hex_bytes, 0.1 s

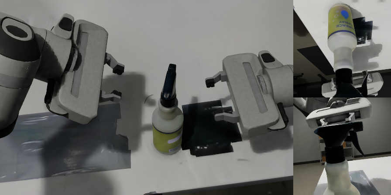R 120 685 471, -99 11 -10, -9 10 99, 78. L -79 596 452, 83 56 -1, 6 -6 100, 49. Camera 856, -3 82 57, 100 4 0

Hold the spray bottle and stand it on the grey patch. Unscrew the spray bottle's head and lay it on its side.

7F97FF8228428397BC0007FA8058287D57D37AC5F4
